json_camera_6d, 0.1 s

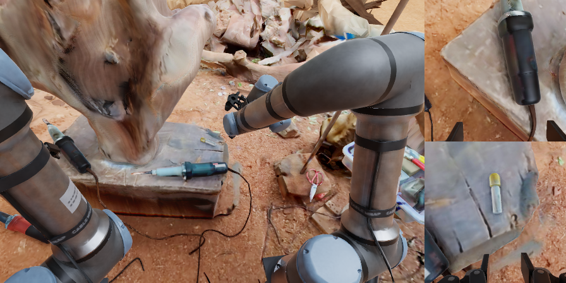R 93 -36 1066, -32 52 79, 48 -63 61, 38. L -593 82 857, -7 30 95, 78 -58 24, 88. Camera 886, 6 -67 -74
{"right": {"position": [0.093, -0.036, 1.066], "rotation": [-0.817, -0.575, 0.053, 0.483, -0.630, 0.608], "gripper": 0.038}, "left": {"position": [-0.593, 0.082, 0.857], "rotation": [-0.624, -0.757, 0.193, 0.778, -0.580, 0.241], "gripper": 0.088}}

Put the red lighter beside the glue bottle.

{"right": {"position": [0.187, -0.040, 0.998], "rotation": [-0.781, -0.616, 0.103, 0.550, -0.600, 0.581], "gripper": 0.038}, "left": {"position": [-0.593, 0.082, 0.857], "rotation": [-0.623, -0.758, 0.193, 0.779, -0.579, 0.241], "gripper": 0.088}}
